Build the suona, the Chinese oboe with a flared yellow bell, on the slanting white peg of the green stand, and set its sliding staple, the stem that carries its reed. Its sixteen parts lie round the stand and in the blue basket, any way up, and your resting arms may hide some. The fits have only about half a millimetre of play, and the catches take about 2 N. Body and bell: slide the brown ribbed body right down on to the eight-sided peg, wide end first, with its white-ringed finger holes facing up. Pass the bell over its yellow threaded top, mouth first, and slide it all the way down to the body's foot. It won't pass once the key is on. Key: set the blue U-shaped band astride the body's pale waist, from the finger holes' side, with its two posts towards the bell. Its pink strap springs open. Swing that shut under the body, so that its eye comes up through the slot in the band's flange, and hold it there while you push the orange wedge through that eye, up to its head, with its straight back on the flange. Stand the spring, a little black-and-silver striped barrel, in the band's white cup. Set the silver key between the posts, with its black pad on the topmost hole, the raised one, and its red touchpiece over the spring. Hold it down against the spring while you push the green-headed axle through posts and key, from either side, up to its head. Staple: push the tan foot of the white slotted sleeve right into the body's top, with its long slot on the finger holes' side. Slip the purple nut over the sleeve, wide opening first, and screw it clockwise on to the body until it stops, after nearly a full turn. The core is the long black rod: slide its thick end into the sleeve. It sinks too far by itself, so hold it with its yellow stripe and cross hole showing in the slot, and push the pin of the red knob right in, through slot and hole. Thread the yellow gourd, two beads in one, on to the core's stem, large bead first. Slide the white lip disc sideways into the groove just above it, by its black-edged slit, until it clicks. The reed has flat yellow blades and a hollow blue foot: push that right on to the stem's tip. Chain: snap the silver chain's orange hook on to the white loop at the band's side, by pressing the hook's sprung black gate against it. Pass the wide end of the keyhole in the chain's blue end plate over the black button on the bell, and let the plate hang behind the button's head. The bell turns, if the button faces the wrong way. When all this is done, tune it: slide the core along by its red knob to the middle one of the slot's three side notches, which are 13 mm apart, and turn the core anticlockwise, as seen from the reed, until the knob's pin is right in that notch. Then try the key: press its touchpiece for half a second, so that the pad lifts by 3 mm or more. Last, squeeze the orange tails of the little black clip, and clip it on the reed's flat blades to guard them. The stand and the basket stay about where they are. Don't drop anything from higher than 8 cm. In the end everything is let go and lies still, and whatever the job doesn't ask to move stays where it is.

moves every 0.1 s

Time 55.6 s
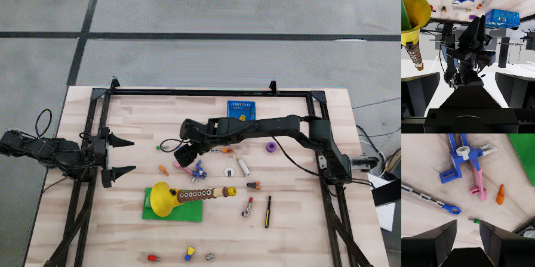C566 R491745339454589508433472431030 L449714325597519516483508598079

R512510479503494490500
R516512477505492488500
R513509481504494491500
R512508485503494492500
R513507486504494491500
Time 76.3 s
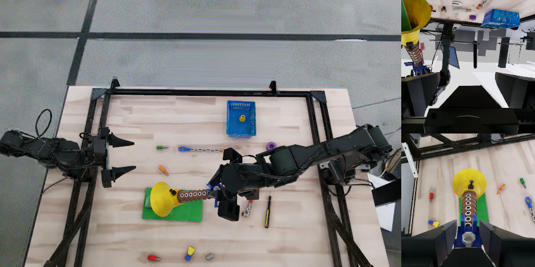C566 R505700295432574498510512599025 L449714325597519516483508598079

R499498500500500501469
R499497500500500501480
R499497500500500501480
R499497499499500501480
R500497500
R499498500
R499497500
R500498499
R499497500
R499497500
R499497500
R499498500
R499498500
R500498500
R500498500
R499498500
R499498500
R500499500
R501500500
R501502500499500501490
R501501500
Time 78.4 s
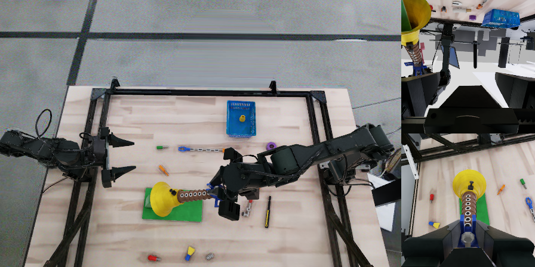C566 R505700296431572498510513599020 L449714325597519516483508598079

R501502499
R501503499499500500490
R502503499
R502503498
R502503498
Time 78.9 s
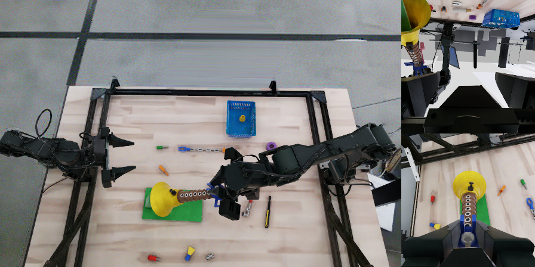C566 R505699296430571497511514598020 L449714325597519516483508598079

R503503499
R502504499
R502504499
R502504498
R502505498
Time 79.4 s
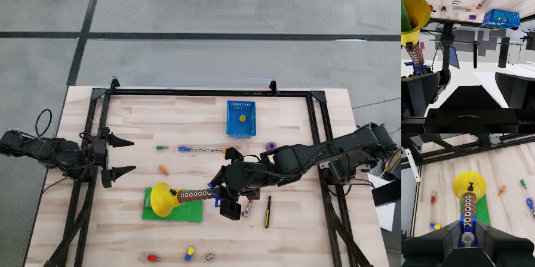C566 R506699296429571497510515598020 L449714325597519516483508598079

R502505498
R502505498
R501504499
R501504498
R501504499
R501504499
R501504498
R501504498
R501504498
R501504499
R501504498
R501504498
R501504498
R500502498
R499499499
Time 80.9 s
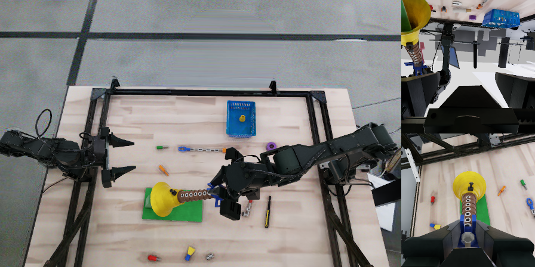C566 R506699296429571497511514598020 L449714325597519516483508598079

R498497499
R498496499501499498490
R498497499
R498498499
hold
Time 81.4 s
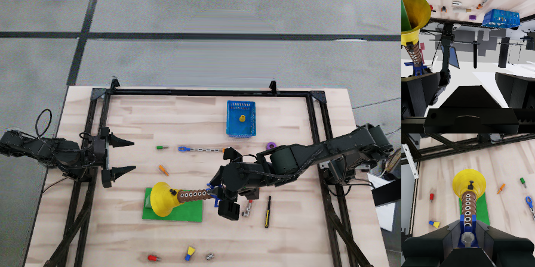C566 R505700296432573498510513599020 L449714325597519516483508598079

R500500499
hold
R500501499
hold
R499501499
hold
R500502499
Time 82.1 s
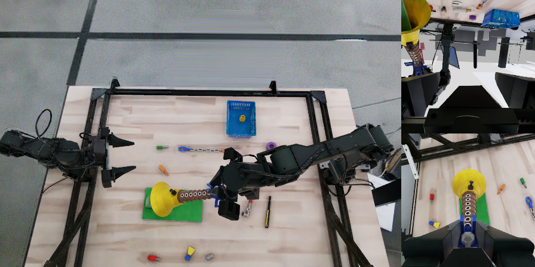C566 R505700296432573497510513599020 L449714325597519516483508598079

R501502499
R501502499
R501503499
R502504499
R502503499
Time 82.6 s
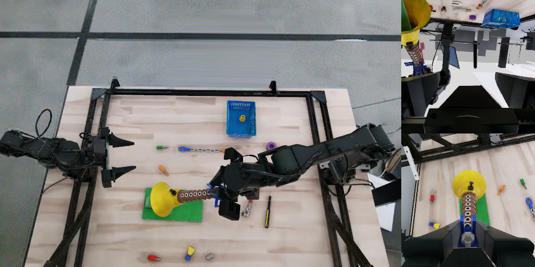C566 R505700296430572498510513599020 L449714325597519516483508598079

R501503499
R501502499
R501502499
R501502499
R500503499
R500503499
R501502498
R501502498
R501502499
R501502499
R500503499
R500503499
R501502499
R500501499501499499490
R499500499502499499490
R499499499503499499490
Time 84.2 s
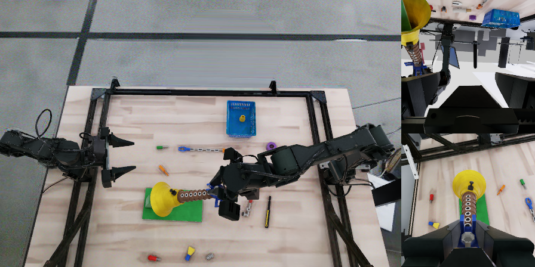C566 R505700295431573498510512599020 L449714325597519516483508598079

R499498500503499499490
R499498500503499499490
R499497500503499500490
R499496500501498501490
R498496501
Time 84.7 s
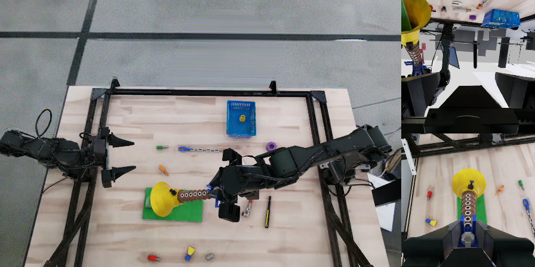C566 R505700295433574499507508599020 L449714325597519516483508598079

R499496500
R499496500500500501490
R499497500501502500490
R498497501502503500490
R499496501
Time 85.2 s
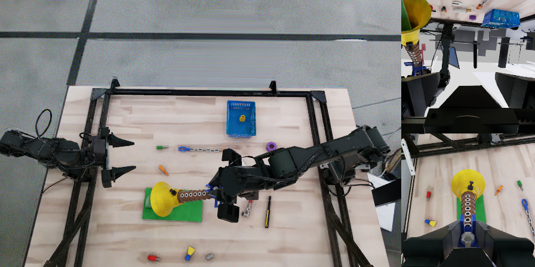C566 R505699295433574501508507599020 L449714325597519516483508598079

R499496501500499501490
R499496501
R499496500498498501490
R498495500
R498495501500501501490
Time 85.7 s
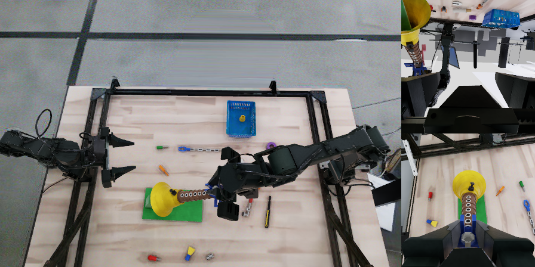C566 R504699295433574499507508599020 L449714325597519516483508598079

R499496501
R499497500
hold
R500498500
R500498501
R500498500
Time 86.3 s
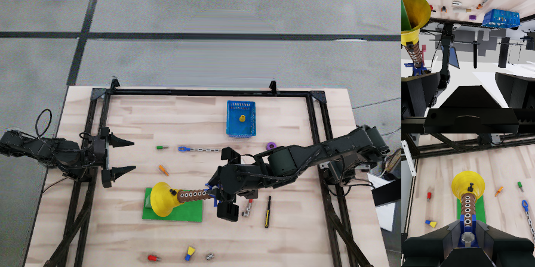C566 R504698295433574500508507599020 L449714325597519516483508598079

R499497500
R500497500
R500498500
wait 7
R499499500501499500490
hold
R499500499501499501490
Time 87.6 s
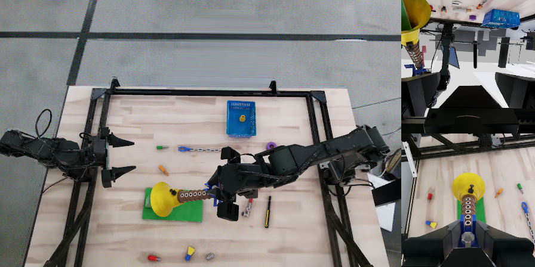C566 R504697295432573500507507600020 L449714325597519516483508598079

hold
hold
R500501500501500500490
R499500500502500501490
R500501500
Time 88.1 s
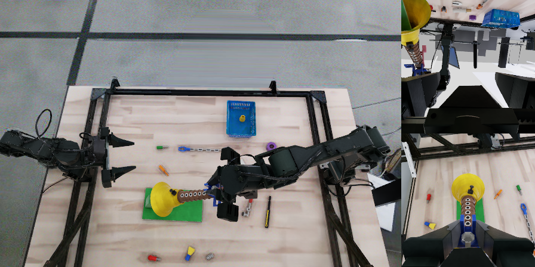C566 R504698295431572501507505600020 L449714325597519516483508598079

hold
R501503499
R501502500
R501503499499499500490
R501502500
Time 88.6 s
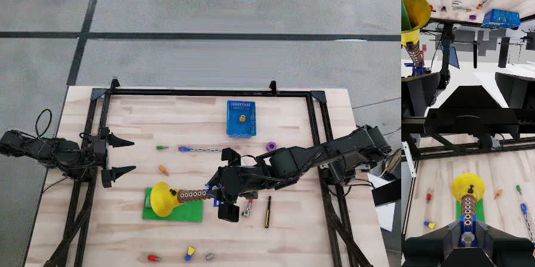C566 R504698295431572501506505600020 L449714325597519516483508598079

R501502500
R502502500501500500490
R502503500
R501502499501501499490
R501503499
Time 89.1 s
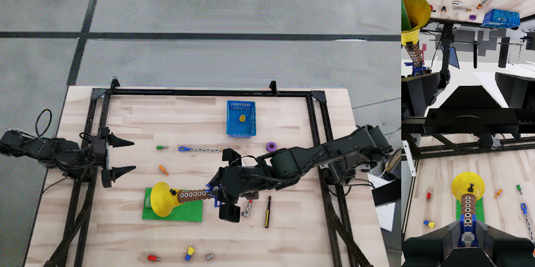C566 R505699295431572501506504600020 L449714325597519516483508598079

R501502500499499500490
R502503500
R502504500
R501503500
hold
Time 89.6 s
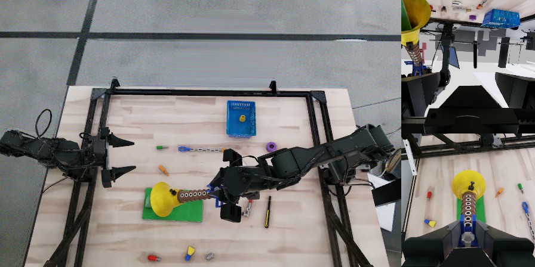C566 R505700295431572500506506600020 L449714325597519516483508598079

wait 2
R501501500
R501502499
R501502499
R501502500
R501503500
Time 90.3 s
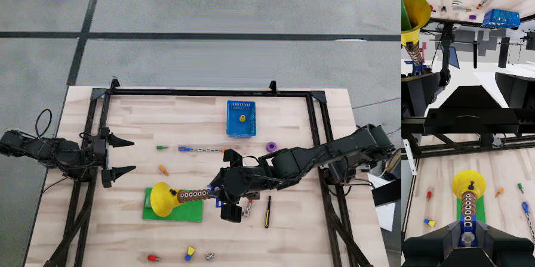C566 R506700295430572500506505600020 L449714325597519516483508598079

R501502500
R501502500
R501502500
hold
hold
R501502500501501499490
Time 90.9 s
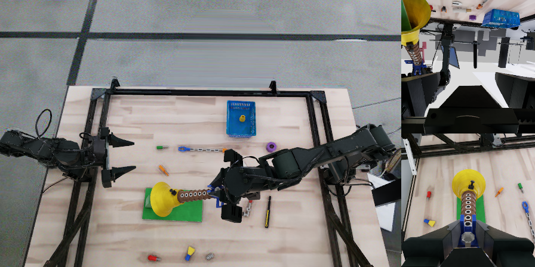C566 R506701295430572500506505600020 L449714325597519516483508598079

R501503500
R501503500
R502503500
R502504500
R502504500
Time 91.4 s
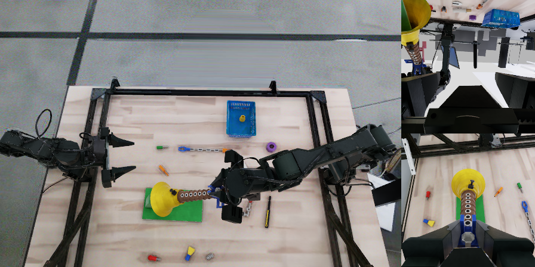C566 R506701295430572501506505600020 L449714325597519516483508598079

R503505500
R503505499
R502504500
R501503500
R501503500
R501504500
R501503500
R501503500
R501503500
R501503500
R501503500
R501503500
R501503500
R501503500
R501503500
R500504500
R499503500
